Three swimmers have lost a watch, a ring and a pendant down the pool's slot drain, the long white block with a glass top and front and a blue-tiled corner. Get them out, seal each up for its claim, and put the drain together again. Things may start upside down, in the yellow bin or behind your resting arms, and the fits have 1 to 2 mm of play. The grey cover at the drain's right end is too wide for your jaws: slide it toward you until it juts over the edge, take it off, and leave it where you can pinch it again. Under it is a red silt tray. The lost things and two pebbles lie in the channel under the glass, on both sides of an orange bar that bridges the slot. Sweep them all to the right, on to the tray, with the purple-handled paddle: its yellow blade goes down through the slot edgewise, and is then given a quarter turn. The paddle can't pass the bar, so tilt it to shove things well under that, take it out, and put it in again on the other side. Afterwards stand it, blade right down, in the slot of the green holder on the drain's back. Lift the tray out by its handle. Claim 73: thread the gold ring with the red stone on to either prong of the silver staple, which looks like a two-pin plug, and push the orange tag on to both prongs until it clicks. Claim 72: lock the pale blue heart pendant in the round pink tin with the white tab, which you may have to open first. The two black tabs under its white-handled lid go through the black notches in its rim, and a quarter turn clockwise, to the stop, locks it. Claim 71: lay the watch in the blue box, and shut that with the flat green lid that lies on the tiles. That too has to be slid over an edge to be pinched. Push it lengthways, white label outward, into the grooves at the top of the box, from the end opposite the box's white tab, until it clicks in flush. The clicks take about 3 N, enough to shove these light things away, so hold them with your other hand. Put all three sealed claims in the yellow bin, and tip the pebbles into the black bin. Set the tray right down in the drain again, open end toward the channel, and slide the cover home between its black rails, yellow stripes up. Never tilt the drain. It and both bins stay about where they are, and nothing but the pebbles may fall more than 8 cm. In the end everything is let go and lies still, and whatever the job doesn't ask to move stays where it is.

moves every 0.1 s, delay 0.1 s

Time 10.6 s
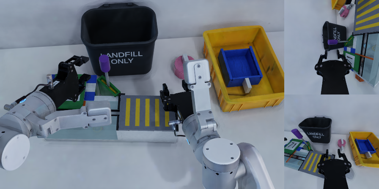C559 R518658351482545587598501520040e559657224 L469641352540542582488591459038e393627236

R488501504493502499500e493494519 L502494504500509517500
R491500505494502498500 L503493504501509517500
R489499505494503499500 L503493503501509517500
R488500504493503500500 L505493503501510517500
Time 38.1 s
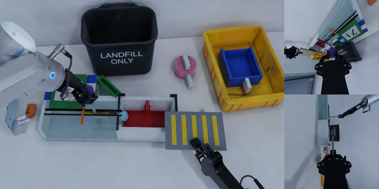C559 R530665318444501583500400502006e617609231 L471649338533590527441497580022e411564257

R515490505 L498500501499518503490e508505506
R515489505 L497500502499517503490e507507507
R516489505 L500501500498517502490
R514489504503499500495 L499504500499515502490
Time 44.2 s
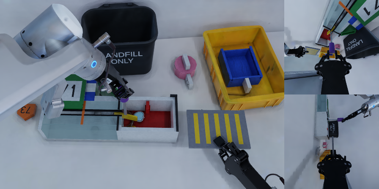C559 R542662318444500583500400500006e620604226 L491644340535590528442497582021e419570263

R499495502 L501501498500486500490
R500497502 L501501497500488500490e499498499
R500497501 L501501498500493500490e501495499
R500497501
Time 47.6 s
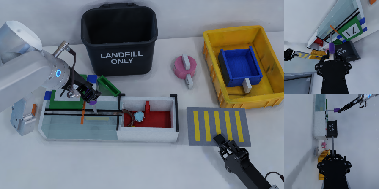C559 R542661319443499582500400499006e620604226 L473649340531590532431497573021e409566257

L500507500
L500508500
L500509500
L500506500
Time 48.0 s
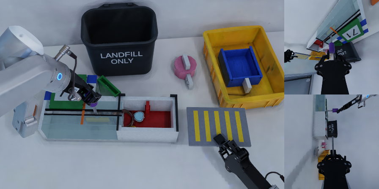C559 R542661319443499582500400499006e620604226 L473651340531590532431497573021e409567257

L500504500
L500502500
hold
L500502500
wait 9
L500502500500501500521
L500502500500501500521
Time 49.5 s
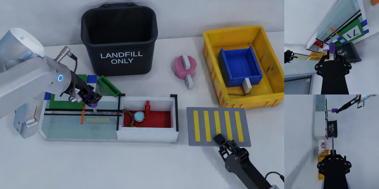C559 R542661319443499582500400499006e620604226 L473652340531589533432497573030e409568257

L500502499499500500518
L500499500500500500505
hold
hold
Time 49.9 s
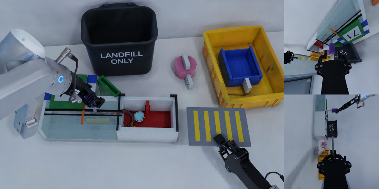C559 R542661319443499582500400499006e620604226 L473652340531590532432497573041e409568258

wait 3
L499500501500493500500
L499501501500486499500
L502502498500484499500
L501504497501482499500
L501504497501482499500
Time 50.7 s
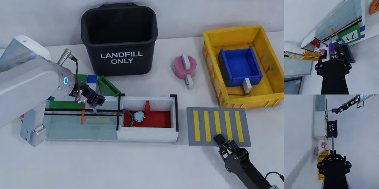C559 R542661319443499582500400499006e620604226 L472653340521589541415496552041e408569258

L501504497500482499500
L501504498501482499500
L503504498501483499500
L503504497500483499500
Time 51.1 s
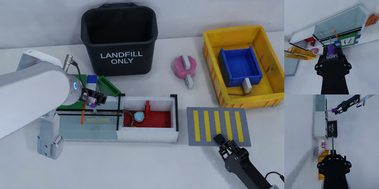C559 R542661319443499582500400499006e620604226 L471654340512588546405497530041e409570258

L503503498501482499500
L503504497501482499500
L504505497501483499500
L504504498501482499500
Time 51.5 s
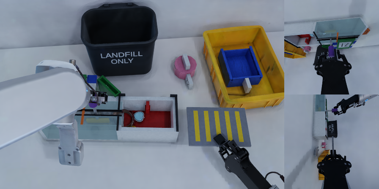C559 R542661319443499582500400499006e620604226 L470655340498587549400498499041e413571260

L504504497500482499500
L503504498500483499500
L502503499501484499500
L503502499501491499500
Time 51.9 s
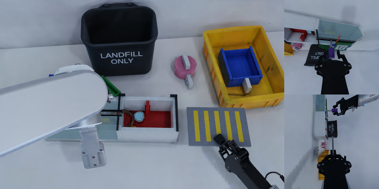C559 R542661319443499582500400499006e620604226 L470656339488587549403500476041e416572262

L503501500
hold
hold
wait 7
L501500500500500500460
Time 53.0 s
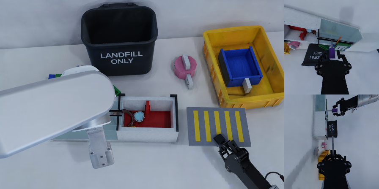C559 R542661319443499582500400499006e620604226 L471657339487586549403500474041e418573263

L501500500500500500460
L500500500500500500470
L500500500500500500479
L500500500500500500479
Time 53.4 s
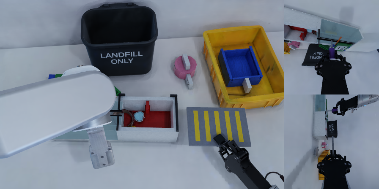C559 R542661319443499582500400499006e620604226 L471657339487586549403500474022e418573263

L500500500500500500479
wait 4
L499492499
L499483498
L499482500501505500490
L499487500502510500490
L497493500501514500490e488488491
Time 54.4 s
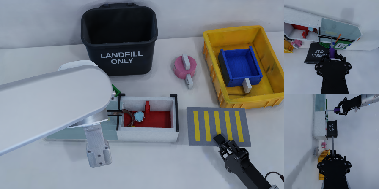C559 R542661319443499582500400499006e620604226 L472652339493586550401501485022e415570261

L495497500500517500490e486489490
L493498501501518501490
L493499500500517501490
L495499499500518500490
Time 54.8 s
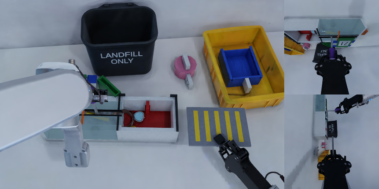C559 R542661319443499582500400499006e620604226 L471651339506586550401500512022e409568257

L495499500500518500490
L494500499500517500490
L495499500500517500490
L494499500500517500490
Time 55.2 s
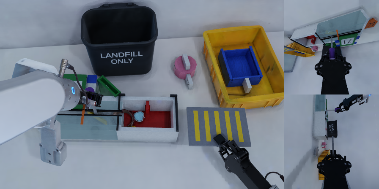C559 R542661319443499582500400499006e620604226 L471651338518586548407500536022e405568255

L494499500500517500490
L494500500499517501490
L495501500499517502490
L496501500499517502490e499503501
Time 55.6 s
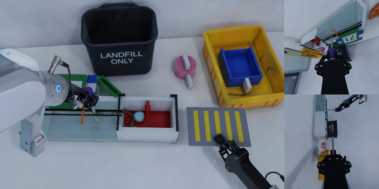C559 R542661319443499582500400499006e620604226 L471651338529586541420499559022e403569254

L496501500498518503490e502502502
L498501500498518503490
L499502499498517503490
L499502499498517503490
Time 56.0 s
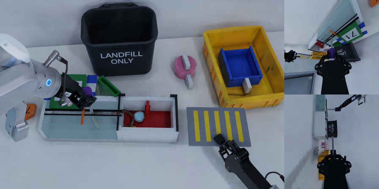C559 R542661319443499582500400499006e620604226 L470651338535588531438497579022e405568255

L498501499498518503490
L497502499498518503490
L497502499499518503490
L498502499499517503490
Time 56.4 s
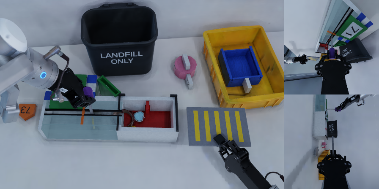C559 R542661319443499582500400499006e620604226 L470651338539590519462497592022e411567258

L498502499498516503490
L498502500499509502490
L498502500e500505502
L498506500e496508501
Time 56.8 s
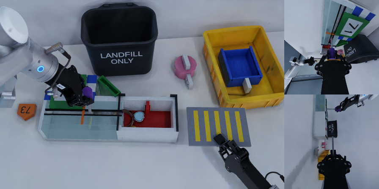C559 R542661319443499582500400499006e620604226 L470651338538591513476497597022e414568260

L499508499
L497509499
L497507500
L497508499
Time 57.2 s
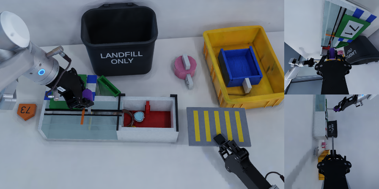C559 R542661319443499582500400499006e620604226 L469654338539591513475497597022e413570260

L497508499
L497507499
L497504499
L497503499
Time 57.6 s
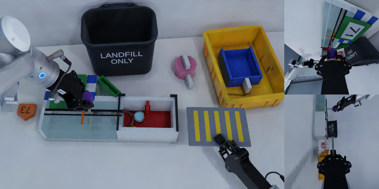C559 R542661319443499582500400499006e620604226 L469656338539591513475497597022e413571260

L498502500
L498501499
L498501499
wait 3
L504501501499501496490
L510501502499501491490
L517501501499500492490
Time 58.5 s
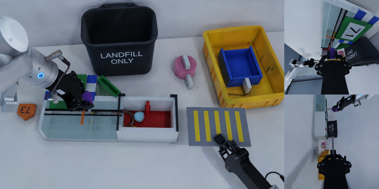C559 R542661319443499582500400499006e620604226 L471657338545588511476500597022e413572261

L519501501500500496490
L522499500500500497490
L523499500
L523500500500500498490
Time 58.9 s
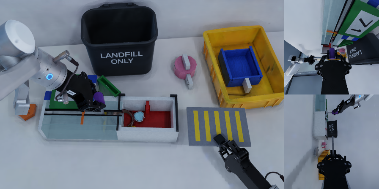C559 R542661319443499582500400499006e620604226 L478657338548587511476501597022e415574262

L525500500
L523500500500500498490
L522499500
L521500500500501498490
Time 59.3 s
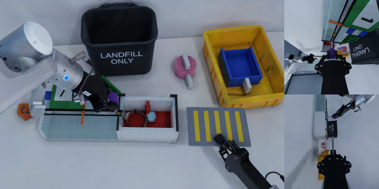C559 R542661319443499582500400499006e620604226 L487657338550586511476501597022e418575264

L522500500
L515500500
L507499500
L503485501500499502490
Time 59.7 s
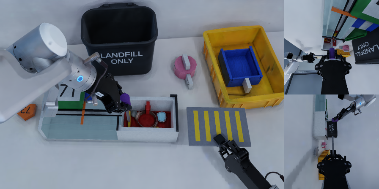C559 R542661319443499582500400499006e620604226 L491656337550586511476502597022e421574264

L504472501500499505490
L506458501501501503490
L505454501
L498463509502493500490
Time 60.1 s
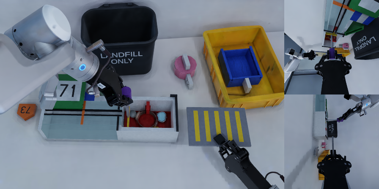C559 R542661319443499582500400499006e620604226 L492643337547588511474501597022e422569263

L494473514502487500490
L490486515501484500490
L489493517501481500490
L489497516500480500490
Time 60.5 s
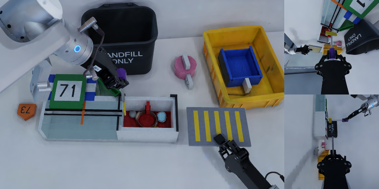C559 R542661319443499582500400499006e620604226 L487637344542588524451499587022e420567262

L490499515500481499490
L490499516500481499490
L490499515499482499490
L494499510500489499490
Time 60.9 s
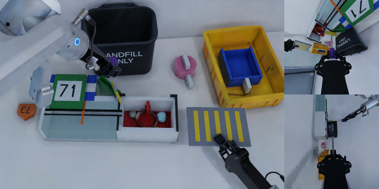C559 R542661319443499582500400499006e620604226 L484637350535588533432500573022e419568262

L495499509500491500490
L494499509500489500490
L495499510500489500490
L497500506500492499490e506494500
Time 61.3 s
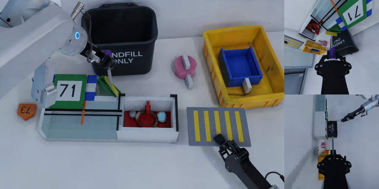C559 R542661319443499582500400499006e620604226 L481637354530588538421501561022e420570263

L498501506500494499490e507491500
L494501507501494502490
L496501507501494501490
L498503506500494500490
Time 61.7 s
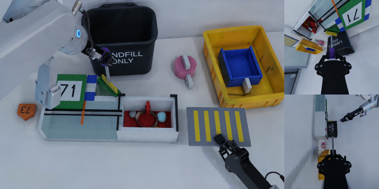C559 R542661319443499582500400499006e620604226 L479638356526588541416500554022e421569263

L499502504500496500490
L501501502e504496500
Le503495499
L500498501
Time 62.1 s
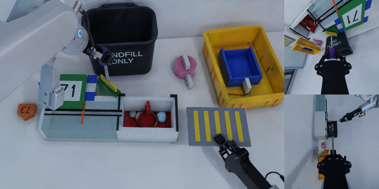C559 R542661319443499582500400499006e620604226 L479639356525588541414500552022e422569263

L501498501
L501498501
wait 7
L500505502
L499511504
